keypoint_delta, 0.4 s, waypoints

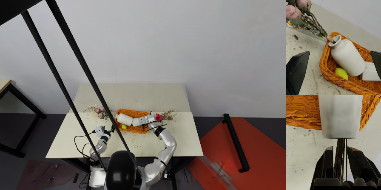R 85 879 497, 9 87 49, -23 -46 86, 19. L -220 839 416, 7 23 97, 88 -47 5, 81. Camera 1014, 2 76 64, 100 -2 0

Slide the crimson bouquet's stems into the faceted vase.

R497501499504515473492489523 L499501500502501501494503499
